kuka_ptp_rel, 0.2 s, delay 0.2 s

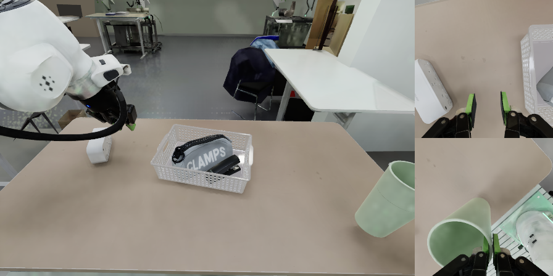R joints 2 -70 -4 -162 0 95 52, 222 -403 202, 6 5 -100, -75 -66 -8, 5. L joints -16 -17 0 -146 -6 153 1, 505 255 141, 37 -17 -91, -19 -98 11, 36. Camera 21 9 484, 78 -1 -62, 1 -100 2

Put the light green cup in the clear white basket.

R: PTP_REL {A1 0.70, A2 1.60, A3 1.11, A4 0.78, A5 1.13, A6 0.96, A7 1.03}
R: GRIP(0.0)
L: GRIP(36.3)
